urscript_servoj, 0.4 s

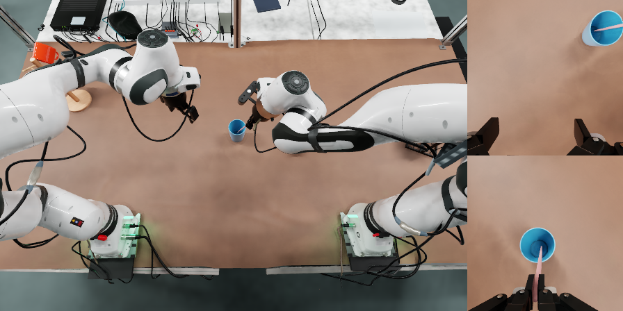R joints 18 0 34 -134 -2 154 2, 362 -48 222, 22 27 -94, 80 -60 2, 8. L joints -23 -13 -19 -132 -4 120 -7, 355 209 277, 0 0 -100, -54 -84 0, 89. Camera -94 15 1038, 36 1 -93, -1 -100 -1
servoj([0.3217, 0.0048, 0.6019, -2.3302, -0.0289, 2.6919, 0.0279]) # right
rq_move(234) # right
servoj([-0.3939, -0.2195, -0.3309, -2.3083, -0.0668, 2.0889, -0.1147]) # left
rq_move(1) # left

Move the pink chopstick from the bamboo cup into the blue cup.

servoj([0.3238, 0.0580, 0.6019, -2.3396, -0.0724, 2.7581, 0.0700]) # right
rq_move(255) # right
rq_move(0) # left
